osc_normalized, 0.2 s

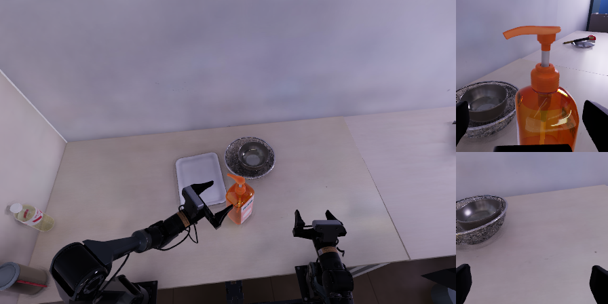R 179 -303 171, 96 -3 -29, -7 -99 -12, 101. L 250 -2 227, 53 -84 -10, -84 -54 0, 101. Camera -102 -15 999, 56 -3 -83, -9 -100 -3

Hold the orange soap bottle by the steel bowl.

[0.000, 0.000, 0.000, 0.000, 0.000, 0.000, -1.00, 0.000, 0.000, 0.000, 0.000, 0.000, 0.000, -1.00]
